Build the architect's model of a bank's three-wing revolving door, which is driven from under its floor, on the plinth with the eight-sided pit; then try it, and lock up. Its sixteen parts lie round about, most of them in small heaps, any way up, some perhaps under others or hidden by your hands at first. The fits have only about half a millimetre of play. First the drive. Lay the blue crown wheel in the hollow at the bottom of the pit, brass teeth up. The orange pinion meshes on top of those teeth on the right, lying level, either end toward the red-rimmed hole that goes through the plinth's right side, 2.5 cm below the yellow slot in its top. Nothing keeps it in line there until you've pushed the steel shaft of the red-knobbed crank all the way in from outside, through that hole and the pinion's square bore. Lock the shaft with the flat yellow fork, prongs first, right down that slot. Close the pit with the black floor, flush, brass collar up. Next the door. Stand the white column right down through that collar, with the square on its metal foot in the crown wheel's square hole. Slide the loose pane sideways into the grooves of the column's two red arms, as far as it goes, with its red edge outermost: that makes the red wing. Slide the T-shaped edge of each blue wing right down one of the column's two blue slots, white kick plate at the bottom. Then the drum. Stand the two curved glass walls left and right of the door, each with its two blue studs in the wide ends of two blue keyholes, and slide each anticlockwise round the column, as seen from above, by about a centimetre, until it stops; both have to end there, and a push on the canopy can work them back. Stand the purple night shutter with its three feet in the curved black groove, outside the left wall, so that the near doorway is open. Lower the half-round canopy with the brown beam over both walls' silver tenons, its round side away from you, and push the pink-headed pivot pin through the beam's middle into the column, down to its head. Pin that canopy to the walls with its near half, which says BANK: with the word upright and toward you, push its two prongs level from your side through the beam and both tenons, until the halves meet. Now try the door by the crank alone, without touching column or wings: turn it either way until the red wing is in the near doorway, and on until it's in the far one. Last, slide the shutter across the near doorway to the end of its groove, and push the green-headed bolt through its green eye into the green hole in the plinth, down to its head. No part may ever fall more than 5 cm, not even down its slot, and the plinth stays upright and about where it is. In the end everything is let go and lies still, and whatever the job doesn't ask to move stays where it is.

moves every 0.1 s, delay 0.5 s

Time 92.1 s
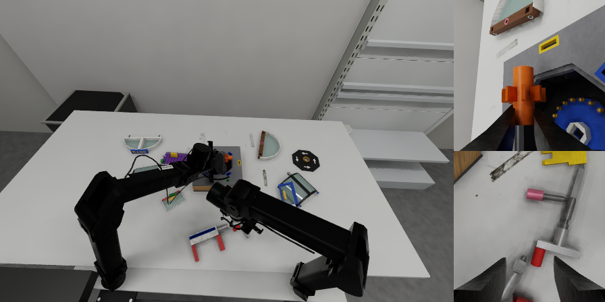C551 R514666310514597521572505431043 L497663376559549565502579439017

R509506503503504496500
R509505503503503496500
R509504503503503496500
R510504503503503496500
R510505502503503496500
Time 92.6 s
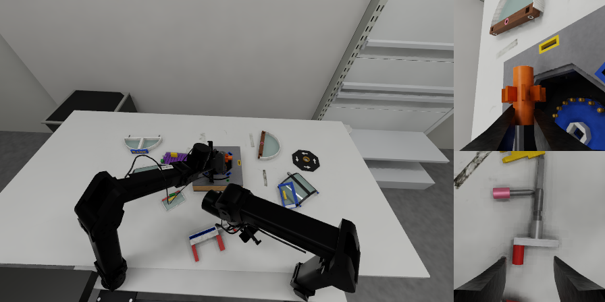C551 R517669306523596517561499421043 L497663376559549565502579439017

R508502503503503496500
R507499504503502497500
R506497504503501497500
R506497503503501497500
R506497503502501497500
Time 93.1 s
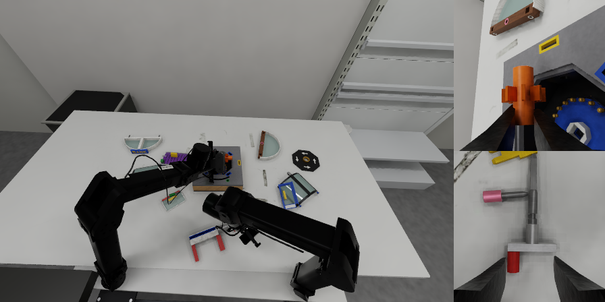C551 R518672306525595516558498418043 L497663376559549565502579439017

R506497503502500497500
R505497502
R504498502
R502499501
hold
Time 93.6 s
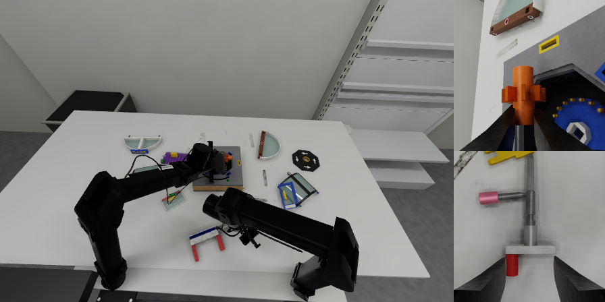C551 R518673306526595517557499418043 L497663376559549565502579439017

hold
hold
R504511502501500501500
R507524505
R506526506
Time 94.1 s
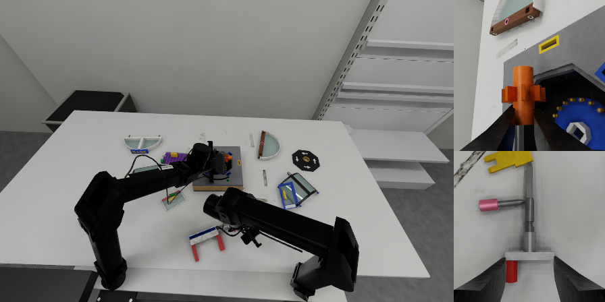C551 R520672307529594518557498418043 L497663376559549565502579439017

R503521506
R502516504
R501513503
R501509503
R501507502
R501507501
R501507501
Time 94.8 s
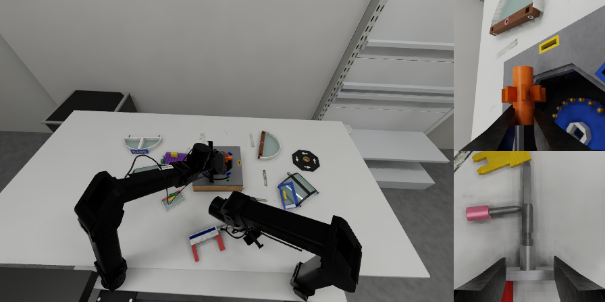C551 R523681308528594518556499417043 L497663376559549565502579439017

R501505501500500500460
R500503501501500500460
R500503500500500500473
R500502500500500500485
R500502500500500500485
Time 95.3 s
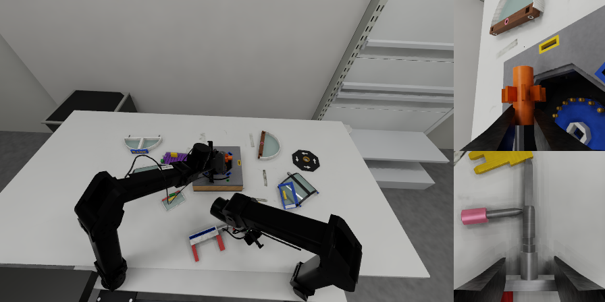C551 R524684309527594519556500417043 L497663376559549565502579439017

R500502500500500500485
R500495500
R500488500
R500474500
R500462500
R502473499
R504489497
R502497498
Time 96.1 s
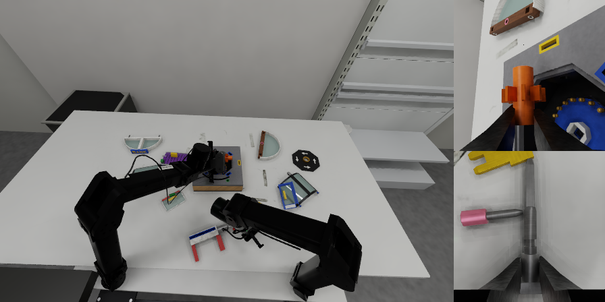C551 R524683309528594519556500417016 L497663376559549565502579439017

R501497500
R501497500
R500497500
R500498500
hold
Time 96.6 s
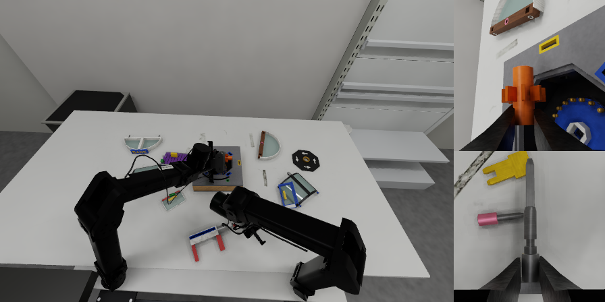C551 R523674309527594519556500417016 L497663376559549565502579439017

hold
hold
R503496501496493500490 L504502505493501500490
R507492502492486500490 L508503510485503501490
R508490503489481500490 L507507509479503501490
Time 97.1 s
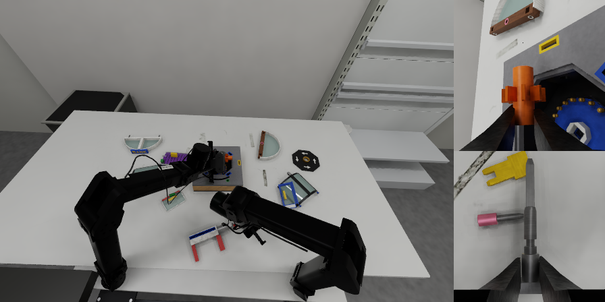C551 R524674309528594519556500417016 L497663376559549565502579439017

R507491502489480500490 L505511503476503501490
R506492502489479501490 L503511498476502501490
R506491502489479501490 L501509496476502501490
R505491502490479502490 L498508493476501500490
R505491502491479503490 L496508490476501500490
R505491503491478504490 L495506488476500500490
R504491504492478504490 L495506486476500500490
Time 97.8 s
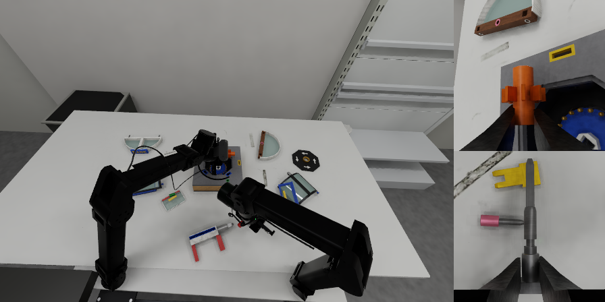C551 R527670311523597512575490434016 L501662381560564548499560420017

R503491505492478504490 L493507483476499499490
R502491505493478505490 L492509482476498499490
R501492506493478506490 L495520486482499499490
R501492506494478506490 L497531489488500499490
R500492508495478507490 L500530494494501499490
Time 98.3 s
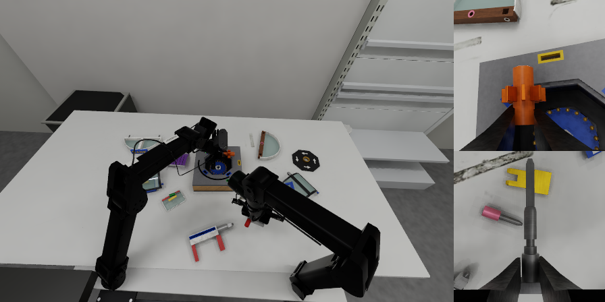C551 R531665313517599504592486463016 L500661379560576525500531405017

R500492509495478507490 L502522499
R499493510496477507490 L503511501
R498493511497477507490 L502504500
R498493513498478508490 L502501499
R498493514498478508490 L501502499
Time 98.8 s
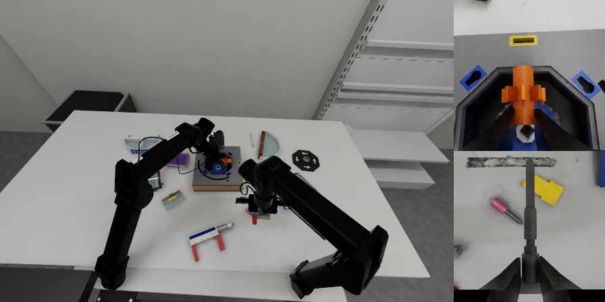C551 R533660317507600498600493499016 L497671374559580508503507400017

R497493516499477509490 L502502499
R496494517499477509490 L502501499
R496494519500478509490 L501502499
R496495520501478509490
R496496523502478510490
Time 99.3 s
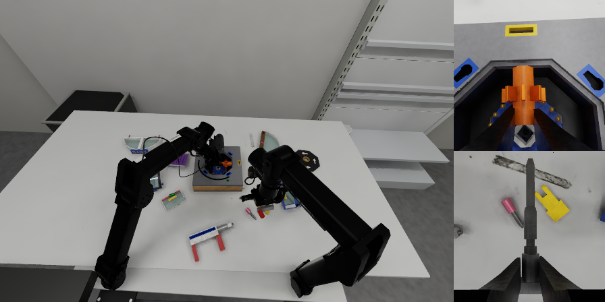C551 R535656322501600496596500528016 L497672375559580508503508400017

R496497526502477510490
R496499529503477510490
R496500531504478510490
R496502534505478510490
R496504537505478510490
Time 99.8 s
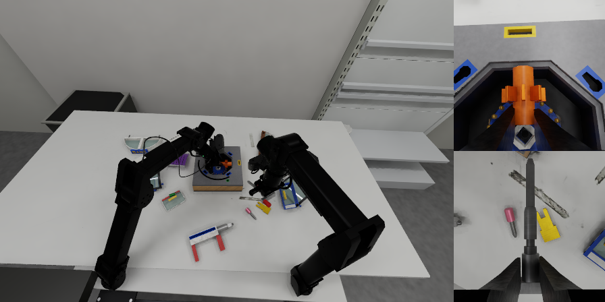C551 R536653331492600495581509557016 L497673374560579507502507400017

R497507538506478510490
R498509538507478510490
R496505525505485508490
R497507525506486508490
R499509530507483509490
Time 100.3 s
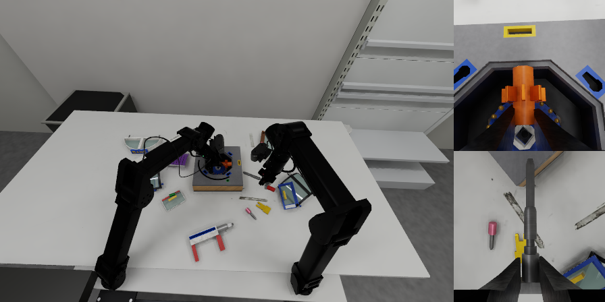C551 R538654346483599497557512581016 L497673374560579507502507400017

R498508524505487508490
R499510525506487508490
R500511529507484509490
R500511524506487508490
R501514523507487507490
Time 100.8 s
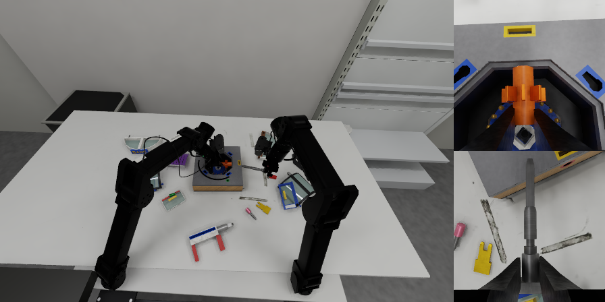C551 R541657360477597499534509594016 L497673374560579507502507400017

R499515524508485508490
R500516525507487507490
R497517518505491506490
R493516511504493506490
R492516509503495506490
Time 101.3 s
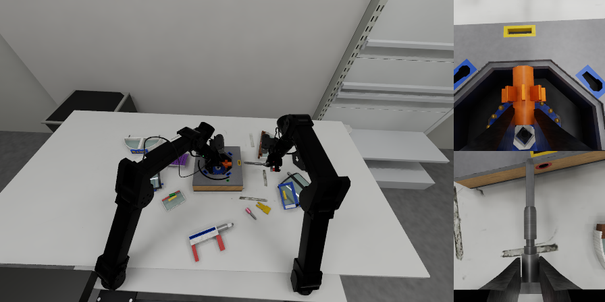C551 R545663369472596502515502599016 L497673374560579507502507400017

R493515508502496506490
R493512507502497506490
R492510505501498506490
R491509504501499505490
R490510503501499505490
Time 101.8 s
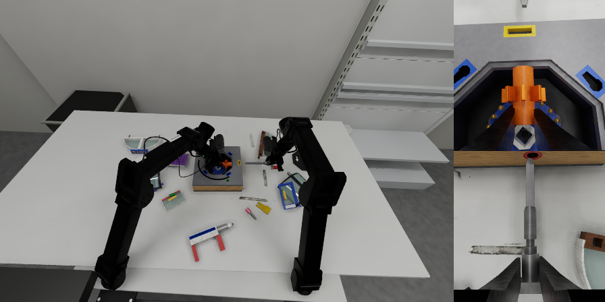C551 R548670376469595505501496600016 L497673374560579507502507400017

R490510503501499505490
R490507503501500505490
R490503503501500505490
R490500502501500505490
R491498502501499505490
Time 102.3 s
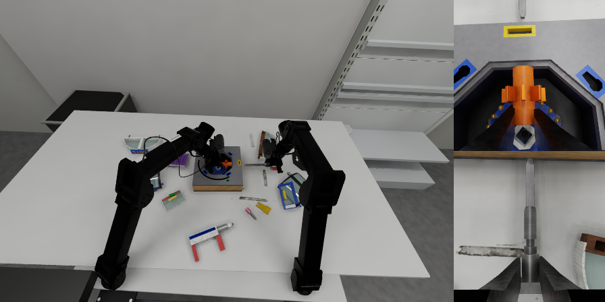C551 R548675377468595505499495600016 L497673374560579507502507400017

R491499502501499505490
R491498502501499505490
R491498502501499505490
R493499501500500504490
R496500501
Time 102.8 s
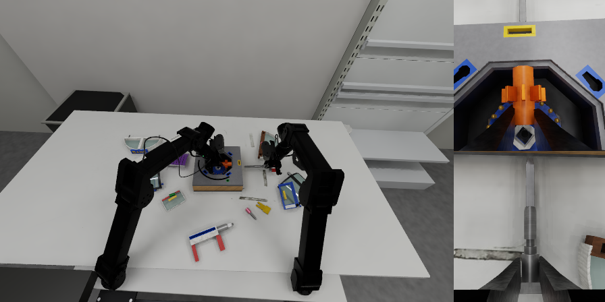C551 R547677377468595505499494600016 L497673374560579507502507400017

R498501501
hold
hold
hold
hold
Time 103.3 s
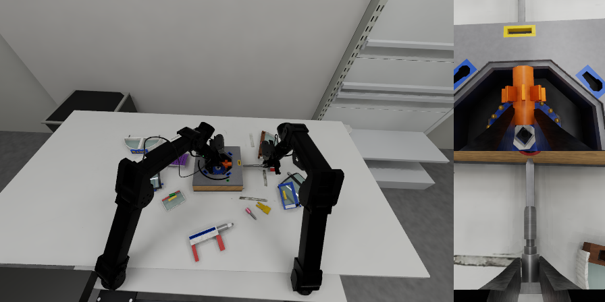C551 R545677377464593505499494600016 L497673374560579507502507400017

hold
hold
R498500499 L500502500
R497500499 L500505500
R496500499 L500506500
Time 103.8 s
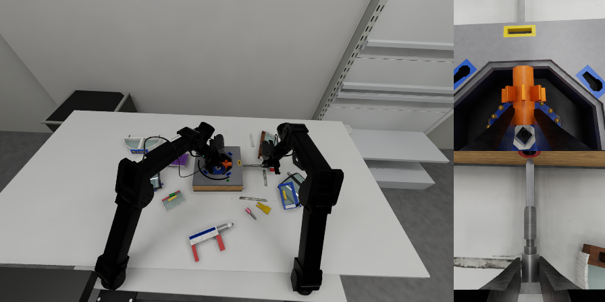C551 R545677378464593505499494600016 L497673374560579507502507400017

R496500499 L500506500
R496500499 L500505500
R496500499 L500504501
R496500499 L501502501
R497500499 L501502500
R497500499 L500503501
R497500499 L500503502
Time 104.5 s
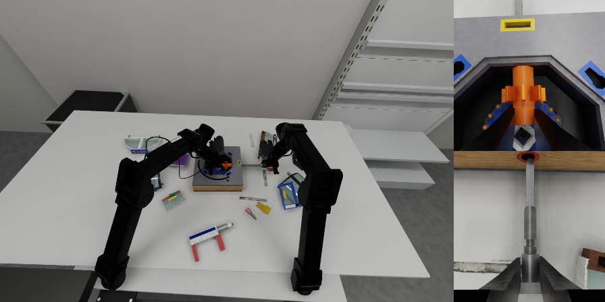C551 R544677378464593505499494600016 L497676374560580507502507400017

R495500499 L500502502
R493500499
R492501499 L500500502
R491500499 L500500502
R493500499
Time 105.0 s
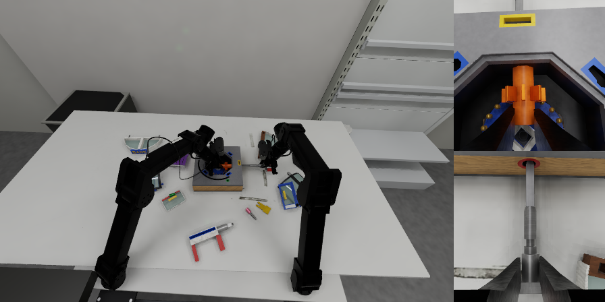C551 R542677378464593505499494600016 L497677374560580507502507400017

R493501499
R493501499
R492500499
R492500499
R493501499
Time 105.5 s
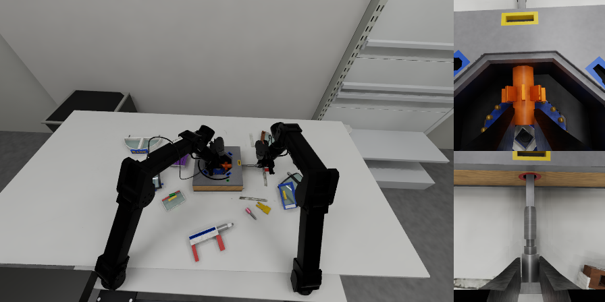C551 R538677377464593505499494600016 L497677375560579507502507400017

R492501499
R492500499
R495500500
R498500500
hold
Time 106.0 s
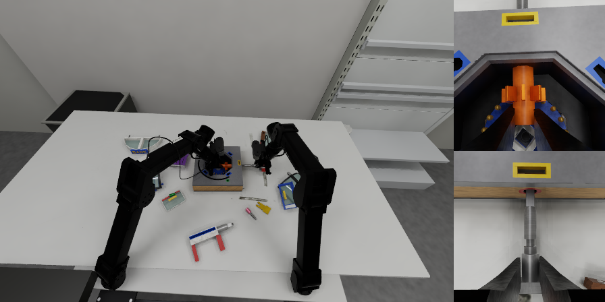C551 R535677377464593505499494600016 L497677375560579507502507400017

hold
R500500500
R499500500
R498500500
R497500500
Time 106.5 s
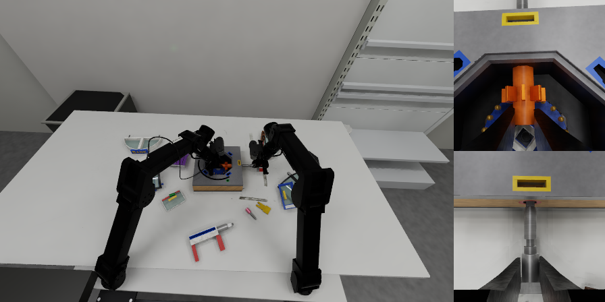C551 R533677377464593505499494600016 L497677375560579507502507400017

R496500499
R496500499
R496501500
R496500500
R495500500
R496500499
R495500499
R495500500
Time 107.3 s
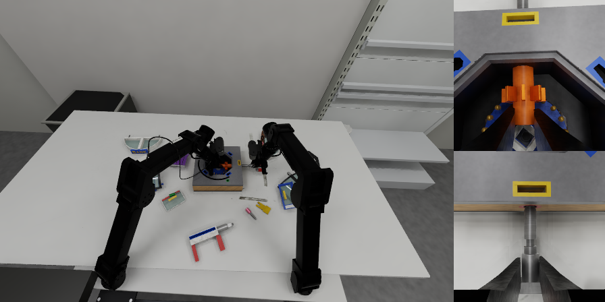C551 R532677377464593505500494600016 L497677375560579507502507400017

R494500500
R494499499
R494500499
R494499500
R496499500
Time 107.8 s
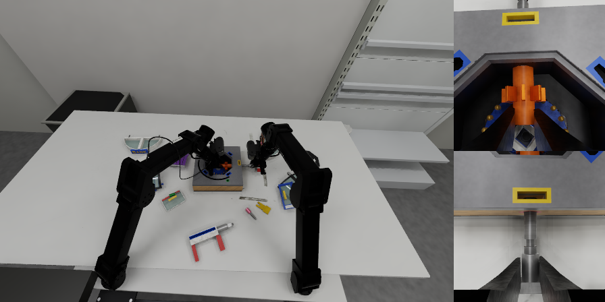C551 R530677377464593505500494600016 L497677375560580507502507400017

R497500499
R497500499
R497499500
R498499500
hold
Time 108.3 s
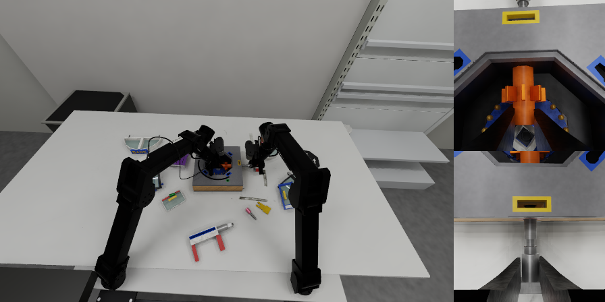C551 R529677377465593505500495600016 L497677375560580507502507400017

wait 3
L500500500499500500514
hold
hold
L499501499499500501492
L499502499499500501491
L499502499499500500494
L500501500
hold
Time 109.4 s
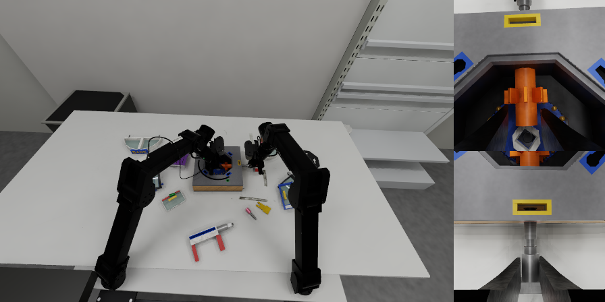C551 R528677377465593505499494600016 L497677375561579507502507400030

hold
L503500499
L506500499
R497499500 L505500499
R494499500500500502490 L503500499
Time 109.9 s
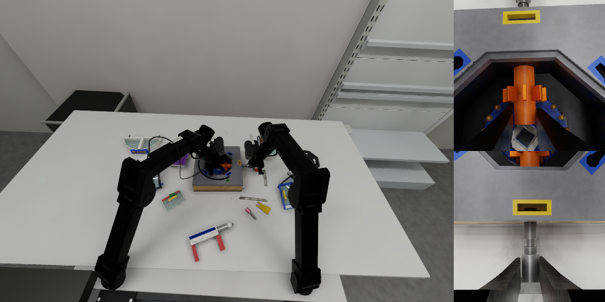C551 R528677377465593505499494600016 L497677375560579506502506400021

R491499499
R489499499
R490499499
R490499499
R490499499
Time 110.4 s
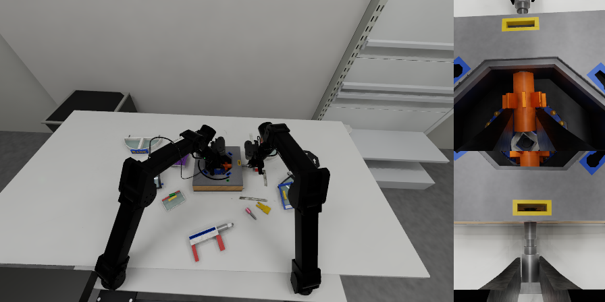C551 R528677377464593505499494600016 L499677375561579506501506400021

R491499499
R491499499
R490499499
R489498499
R486498499500499503490
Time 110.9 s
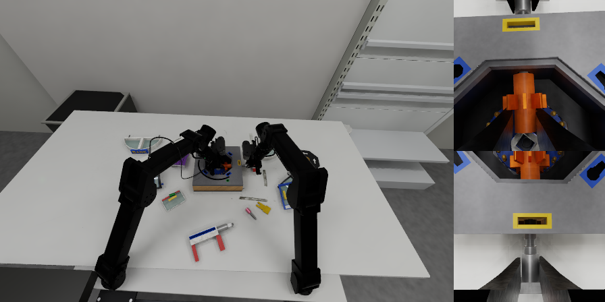C551 R525677377464593505499494600016 L499677375561579506502506400021

R483497499500499504490
R500500500500500500490
hold
hold
hold
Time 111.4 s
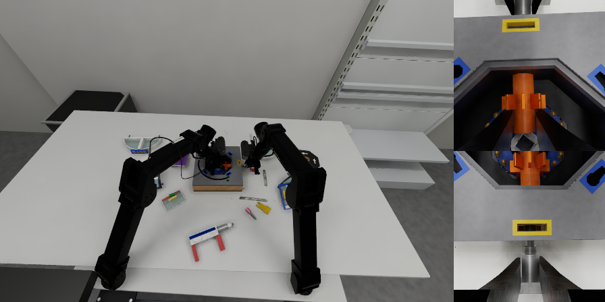C551 R524677377464593505500495600016 L499677375561579506502506400021

R496499500
R493499500500499502490
R491498500
R488498500501499503490
R485497500501499504490
R483497500501498505490
R480496500501498506490
R477495500501498507490
R500500500500500500490
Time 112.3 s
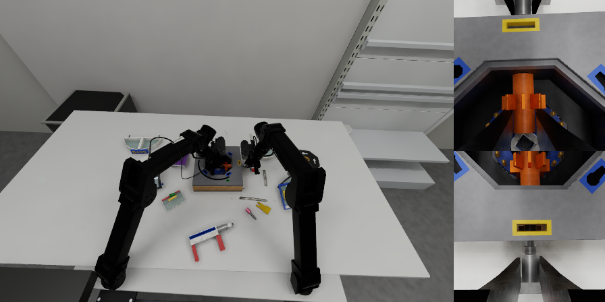C551 R524677377465593504500495600016 L499677375561579506502506400021

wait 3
R498500500500500500516 L500500500500500500514
R498500500500500500516 L500500500500500500514
R500500500500500500512 L500500500500500500508
R508503501500501497500
R509504502500502496500
R507503501500501496500
R504502500
R506491499 L494492499
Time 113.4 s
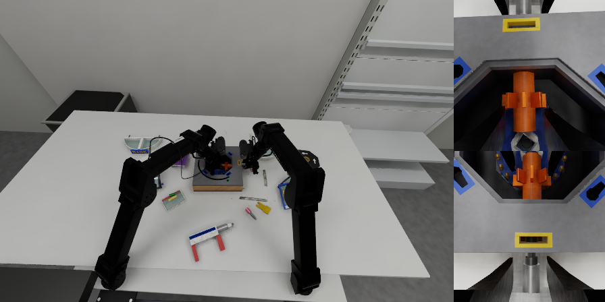C551 R521676377461592504498495600030 L499677375560579506502506400034

R510481499 L488484498
R511467498501504502540 L478469497500500499540
R510458495502507505540 L472458497501500498540
R503457493504511509540 L468453495501496495539
R497460492505514512523 L467453493501492493521
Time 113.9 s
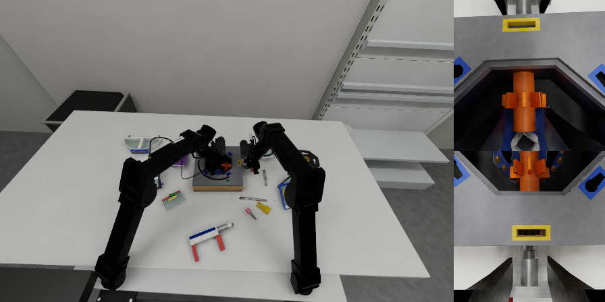C551 R524676377464593505499495600030 L498677375560580506502506400034

R494467492504515514511 L467454491501489490508
R493470493504516515500 L467455490501487489500
R494474492504514514500 L471461489502487489500
R494477492504512513500 L474467488502489489500
R495481493503510511500 L479472488502491490500
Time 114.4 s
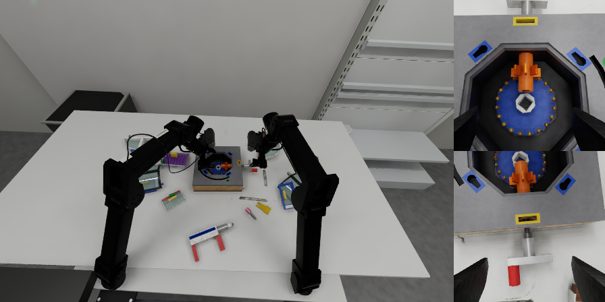C551 R527658375458590515513490599085 L485660374562578510508506401086

R495482491503509512500 L479473486503490490500
R495482488503509513500 L478474483503490489500
R496482489503508512500 L480476485503491490500
R496483489503508512500 L481479484503492490500
R497487488502507512500 L483483482503492491500
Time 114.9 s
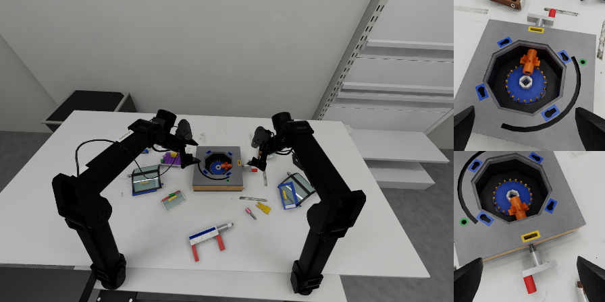C551 R525647370447579530535489593087 L470645368569568524529504404087

R497488489502506511500 L485484484503493492500
R497489492502505509500 L489485488503495493500
R497492497502503506500 L494490494502497495500
R498493495502502506500 L498492498502499498500
R498494492502502507500 L500494500
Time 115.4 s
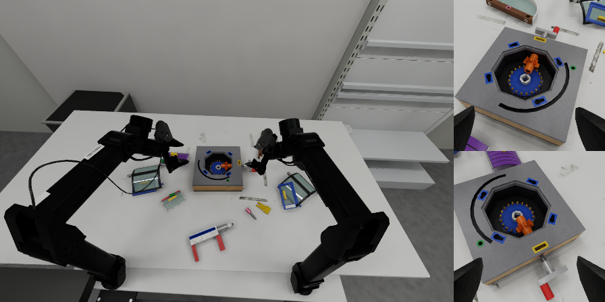C551 R524641363439569539548493587087 L460637359573558536544501410087

R498492491502502507500 L500494500
R498492494502502506500 L499495499
R498494494501502506500 L499495499
R498494494502502506500 L500497500
R499493494502502505500 L500498500
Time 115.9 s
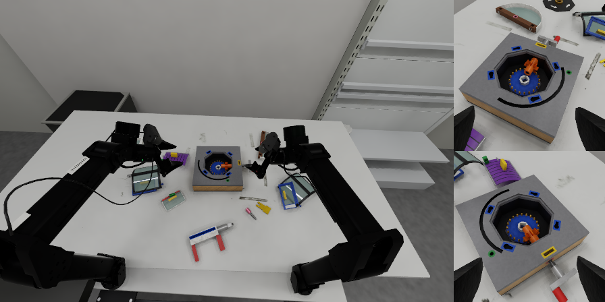C551 R524639359434562544554497584087 L457634356574553541548499412087

R499493496502501504500
R499495498501501503500
R499497500
R500497500
R500497500
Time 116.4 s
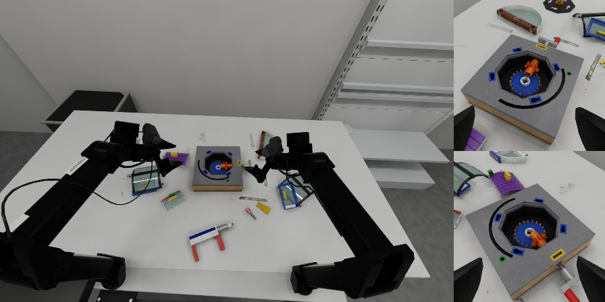C551 R523637356431556547557500582087 L457634356574553541548500412087

R500497500
R499498501
hold
hold
hold
